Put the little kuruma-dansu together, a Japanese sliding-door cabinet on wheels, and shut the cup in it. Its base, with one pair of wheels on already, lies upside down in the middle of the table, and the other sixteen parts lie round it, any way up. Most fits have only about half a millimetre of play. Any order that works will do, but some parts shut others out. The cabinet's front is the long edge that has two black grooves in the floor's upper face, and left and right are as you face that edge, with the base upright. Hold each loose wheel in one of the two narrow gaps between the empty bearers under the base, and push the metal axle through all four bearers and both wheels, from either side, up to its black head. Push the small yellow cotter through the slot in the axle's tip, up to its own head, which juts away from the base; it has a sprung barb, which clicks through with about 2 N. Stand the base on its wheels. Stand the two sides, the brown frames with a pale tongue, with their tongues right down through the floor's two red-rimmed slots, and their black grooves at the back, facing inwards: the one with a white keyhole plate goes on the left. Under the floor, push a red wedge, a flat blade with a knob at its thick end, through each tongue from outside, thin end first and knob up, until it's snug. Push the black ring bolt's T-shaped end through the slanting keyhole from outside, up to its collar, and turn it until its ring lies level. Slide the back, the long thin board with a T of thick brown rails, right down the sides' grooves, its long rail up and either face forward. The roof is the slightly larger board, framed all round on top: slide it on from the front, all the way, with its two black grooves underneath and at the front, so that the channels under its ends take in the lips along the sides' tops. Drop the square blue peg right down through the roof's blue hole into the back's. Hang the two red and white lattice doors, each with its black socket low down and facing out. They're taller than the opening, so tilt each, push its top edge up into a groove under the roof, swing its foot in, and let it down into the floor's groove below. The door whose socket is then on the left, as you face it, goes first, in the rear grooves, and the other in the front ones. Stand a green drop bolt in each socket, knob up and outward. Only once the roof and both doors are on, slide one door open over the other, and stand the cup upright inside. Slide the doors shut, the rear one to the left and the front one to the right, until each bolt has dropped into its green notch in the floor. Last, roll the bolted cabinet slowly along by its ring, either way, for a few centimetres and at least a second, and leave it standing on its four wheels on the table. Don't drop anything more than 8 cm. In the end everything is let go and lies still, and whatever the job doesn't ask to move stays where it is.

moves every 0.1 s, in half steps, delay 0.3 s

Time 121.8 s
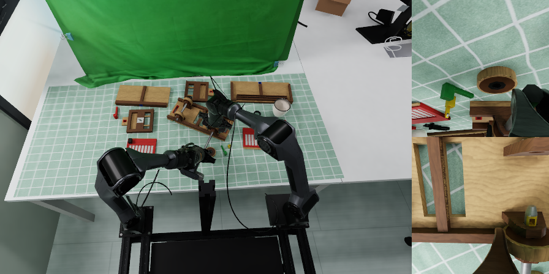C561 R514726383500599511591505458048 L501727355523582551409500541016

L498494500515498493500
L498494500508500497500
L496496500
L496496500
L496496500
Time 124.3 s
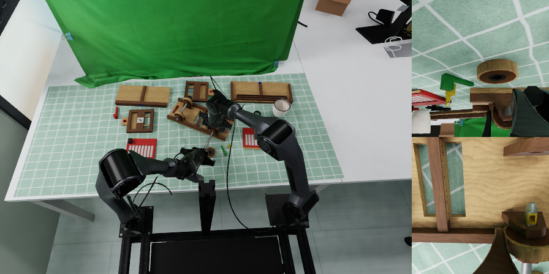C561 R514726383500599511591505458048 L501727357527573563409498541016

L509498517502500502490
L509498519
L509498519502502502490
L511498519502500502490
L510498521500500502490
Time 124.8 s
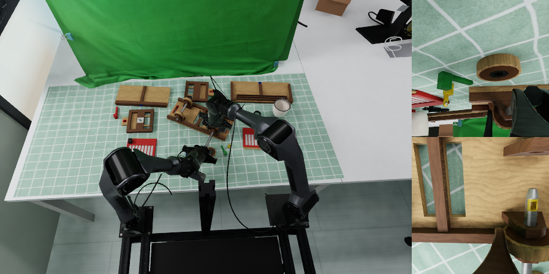C561 R514726383500599511591505458048 L503727359525573564409496541016

L511498519
L511498517
L509500515
L509500517
L511498517
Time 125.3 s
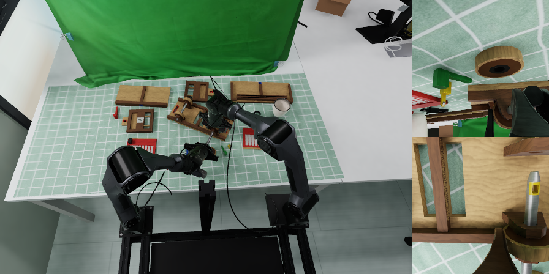C561 R514726383500599511591505458048 L504727362524573565409493541016

L511500517
L511498517
L509500511
L508500507
L506500504
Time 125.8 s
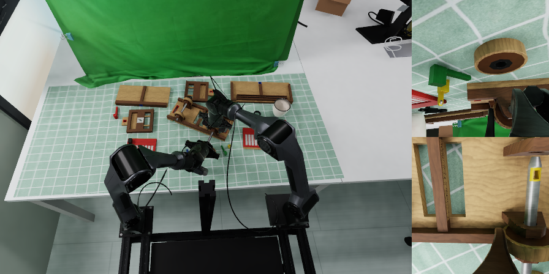C561 R514726383500599511591505458048 L505727365523573565409493541016

L506500504
L506500504
L506500504
L504500502
hold
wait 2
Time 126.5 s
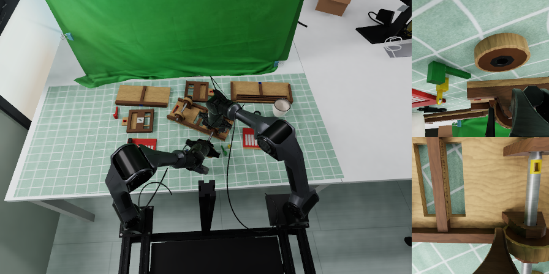C561 R514726383500599511591505458048 L505727366524573565409493541016

hold
R500500500500500500490 L502500500
L500498500502500500490
R500500500500500500517 L500498500502500500520
R500500500500500500517 L500498500502500500520
R500500500500500500510 L498500500502500502514
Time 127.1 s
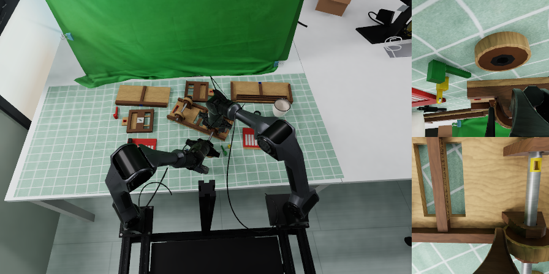C561 R514726383500599511591505458047 L505727366524573564409494541016

L496502500
L496502500
L496502500
L496502500
hold
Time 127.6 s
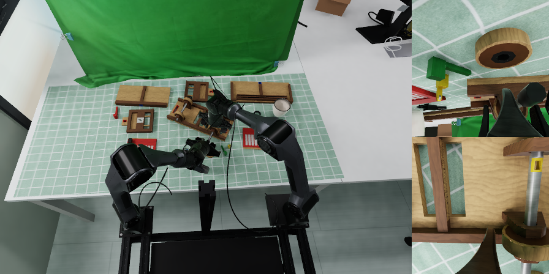C561 R514726383500599511591505458063 L506726366524572565409494540034

hold
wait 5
R500468498 L492478479
R500438494 L487454461
R528416500500494506500 L482436475498480496510
R558408508499486510500 L482432497496462494510
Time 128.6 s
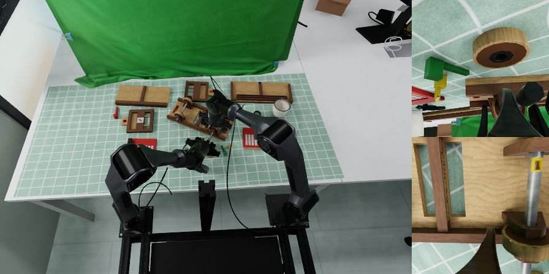C561 R514726383500599511591505458063 L505726366523572565409493541034

R589414515501478516500 L485446513487444493512
R613426515501474516500 L491456517479436490508
R624434508507470519500 L502476502467436489511
R622436501511468519500 L509496487459440491508
R621438493519468519500 L523510466448448492515
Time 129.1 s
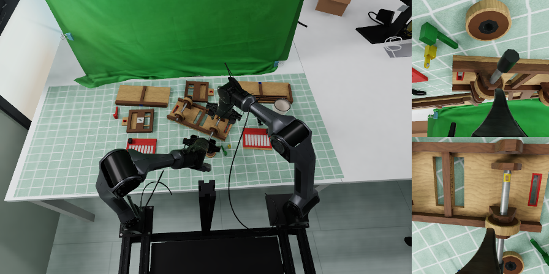C561 R523709385492599512593512465063 L502715365510574567402496520049

R617438491527468520500 L534516450443454490512
R616438481535468517500 L536530451445466490509
R614440475541470513500 L538540455451474488505
R609444466548472508500 L524532474471486492500
R605448460552474502500 L515516489486492495500
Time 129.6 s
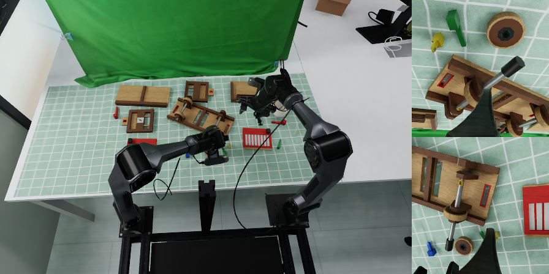C561 R552694382475595519595528489063 L507715359492592538402501478071

R598454455557476492500 L508502499
R592460453559480487500 L506498502
R584468450560484477500 L506498502
R580474450560488471500 L506498504
R566480457553492468500 L504498504
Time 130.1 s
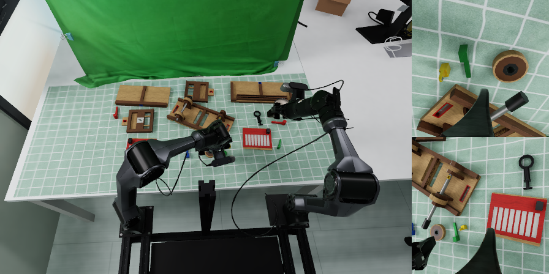C561 R574684372468583545595528516063 L509719355492596526404499473073

R555486466545496467500
R533490483528498478500
R518494495515500489500
R508496505508502497500
R506498504
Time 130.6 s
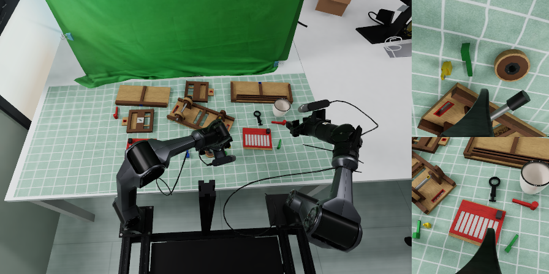C561 R586681362477570567596504528063 L509718356493596525404500472073

R506498504
R506498504
R506498504
R504500502
hold
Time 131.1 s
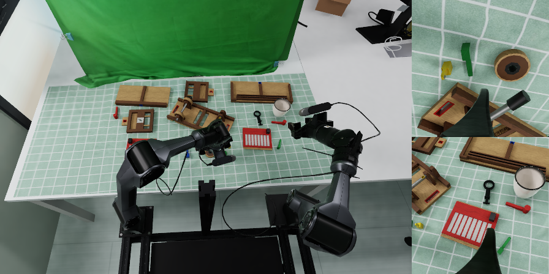C561 R587680362479568570596500528063 L510718356493596525404500472073

hold
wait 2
L500518504
L499536510
L497550512
L495556514
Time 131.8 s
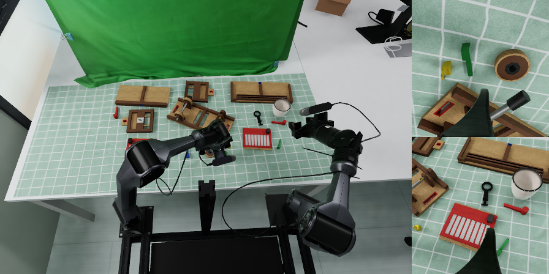C561 R587680362480567571596500527063 L509719356493596525404500472073

L495538510
L497534510
L497530510
L497532512
L495524510
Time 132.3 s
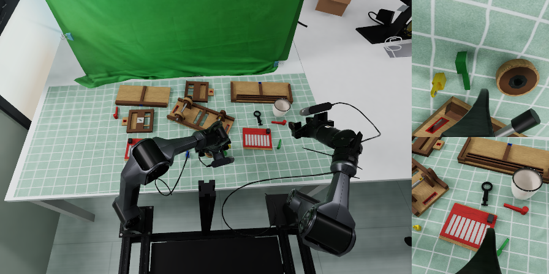C561 R587680362480567571596500527063 L509727357493597524404500471073

L495520508
L495518508
L493520508
L494516506
L496516506
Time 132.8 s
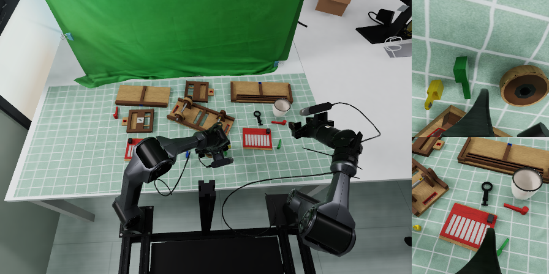C561 R587680362480567571596500527063 L509732359493597524404500471073

L496516506
L496514506
L496512506
L496508504
L496504504
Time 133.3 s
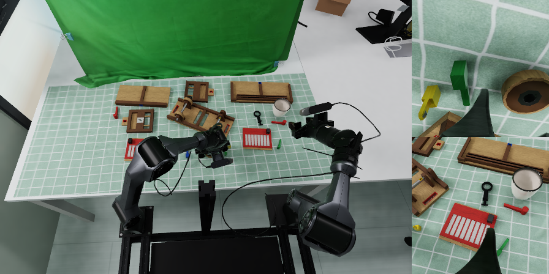C561 R587680362480567571596500527063 L509735359493597524404500471073

L496504502
L496504502
L496504502
L496502502
hold
hold
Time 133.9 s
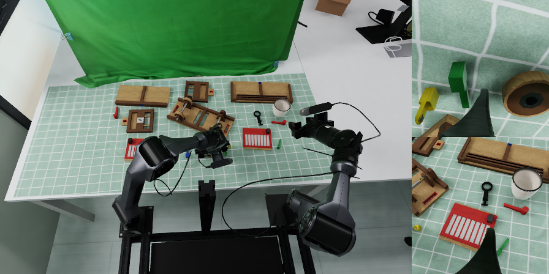C561 R587680362480567571596500527063 L508736360493597524404500471073

hold
hold
L500500500498500500460
L500500500498500500460
L500498500500500500460
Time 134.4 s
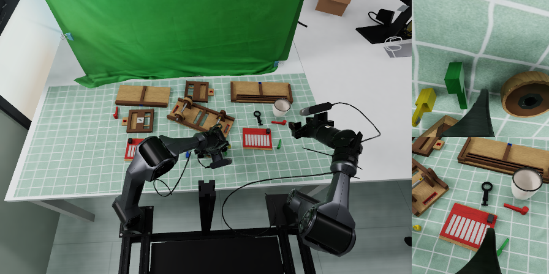C561 R587680362480567571596500527063 L508736360492597525404500472073

L502498500500500500460
L502500500500500500460
L502498498500500500460
hold
hold
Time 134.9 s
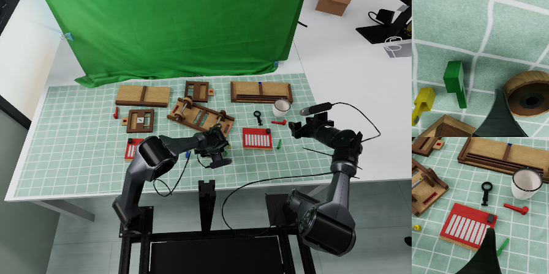C561 R587680362480567571596500527063 L508736360492597525404500471047

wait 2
L503474486
L502450472
L503436440
L503434414
L499440388
L496442373496496504490
L509442433505498490490
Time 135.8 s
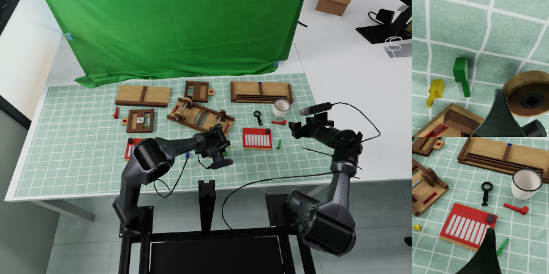C561 R587680362480567571596500527063 L510727354494596527404502473047

L524442496516498477490
L533444563527502466490
L540446603533504462490
R486478523494506520500 L534442625537506463490
R472458546491514539500 L530434629539508465490
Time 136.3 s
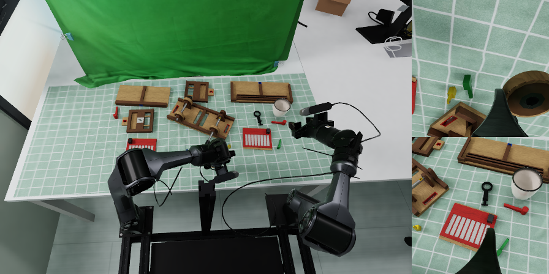C561 R587680362480567571596500527063 L514716343503595532404512473047

R455440567488520557505 L526422628543512465490
R442438572481520565505 L522414626545512467490
R430440573477520568500 L513408623546514469490
R424444572473520568500 L507404621546514471490
R416448570469520568505 L497396614548514474490
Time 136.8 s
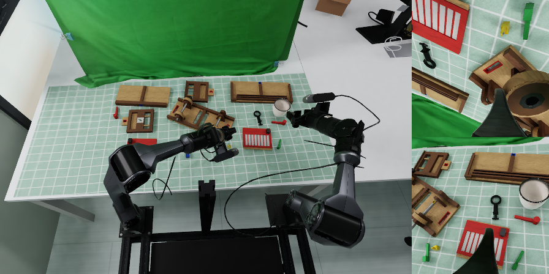C561 R583672372471565571596524517067 L519705369526580554410540484047

R411452567465518565505 L492390610550516476490
R403460563461518563500 L482386601554516480490
R397464558459516561500 L475382594556518482490
R390468552455516559500 L467380584555518484490
R384472549453514559500 L464378573555518486490
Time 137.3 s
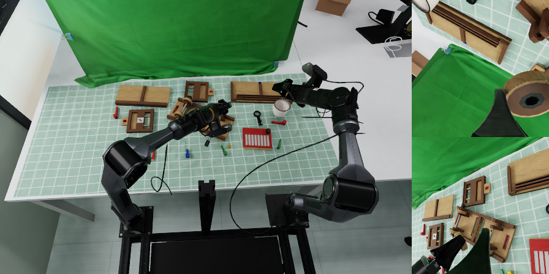C561 R569663386454561564578562496072 L518691392541558570417556503047

R375478540450514556500 L468392554549516490490
R369484536448512554500 L471406538544514495490
R365490528446510548500 L483436519527508494490
R366494522446510544500 L496458506514506495490
R383502513453508534500 L500472498508504497490
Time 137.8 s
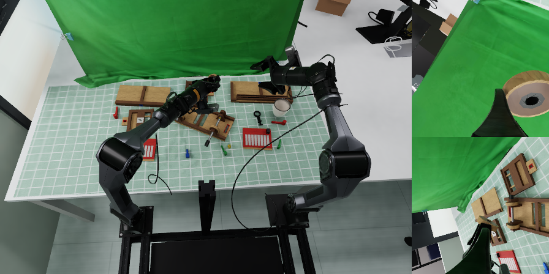C561 R546657398437557553546582465072 L511672409553528580423555532047

R399508508462506527500 L502478496506504496490
R436506501477502514500 L502480496504502496490
R468500500489500507500 L502480496504502496490
R488494499 L502484496
R494494498 L502486498
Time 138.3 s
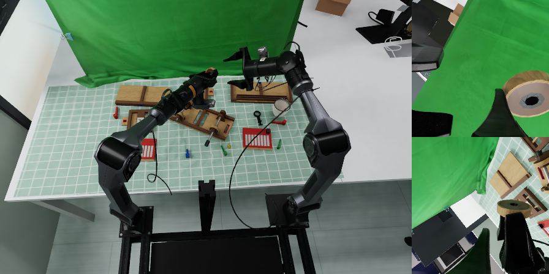C561 R521659403426555539521574436072 L509667411556522580424554538047

R494494498 L500492500
R494494498
R496496498
R496498498
hold
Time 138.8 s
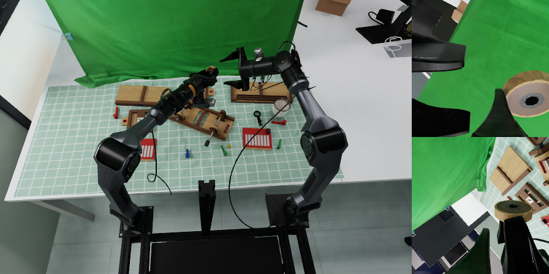C561 R520658403426554539520574435072 L510665411556520580425554539047

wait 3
R490508505
R479516512
R473520516
R470520522
R474516524
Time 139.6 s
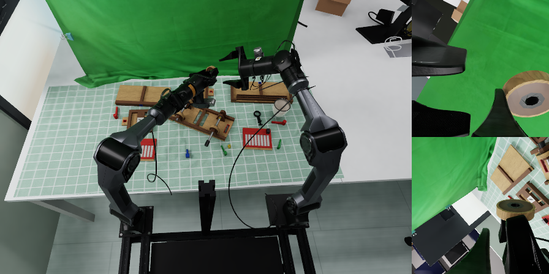C561 R518659403425554538520573435072 L509665411556520580425554539047

R478514524504504500500
R484510523504504500500
R488508519504504500500
R491506517504504500500
R491506517506504498500
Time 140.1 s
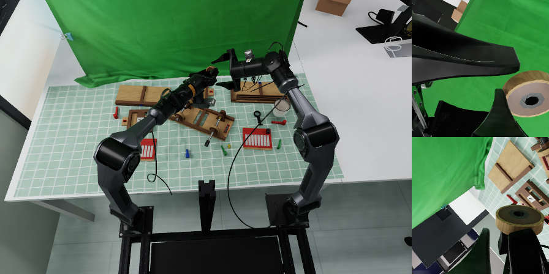C561 R512663406424555536521572434072 L509665411556520580425554539047

R495502516504504498500
R497502514
R497502514
R497502514
R499502514506504498500
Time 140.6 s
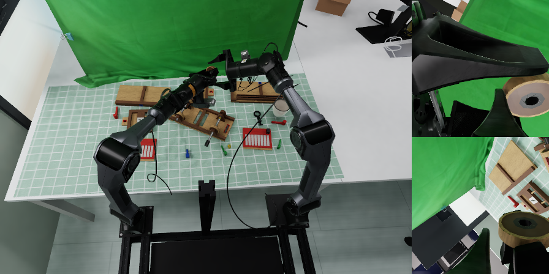C561 R509665407424554536521573434072 L509665411556520580425554539047

R503500512506504498500
R503500510
R505500508
R505502508
R506502506
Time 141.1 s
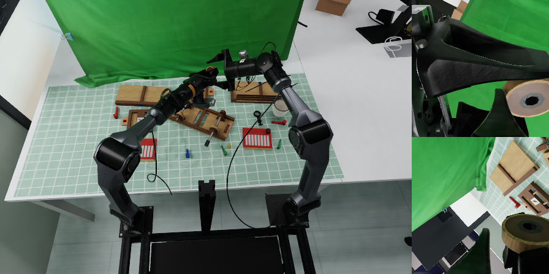C561 R508665408425554537520573435072 L509665411556520580425554539047

R504502506
R504502502
hold
hold
hold
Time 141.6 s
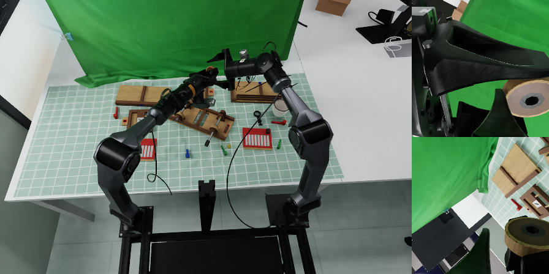C561 R509665409425554539520574436072 L509665411556520580425554539047

hold
hold
R500498500500500500460
R500498500500500500460
R500498500500500502460
R500498500500500502460
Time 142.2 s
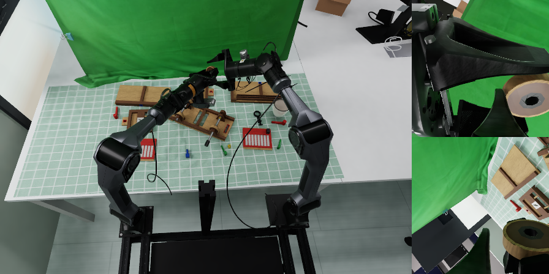C561 R509666409426554539520574436057 L509665411556520580425554539047

R498498500500498500460
R498498498500498500460
hold
hold
hold
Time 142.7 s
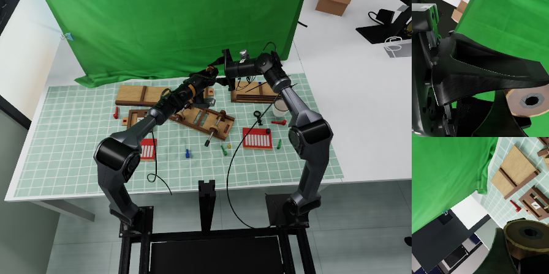C561 R509666409426554539520574436047 L509665411556520580425554539047

hold
L500500500500500500514
L500500500500500500512
L500500500500500500510
hold
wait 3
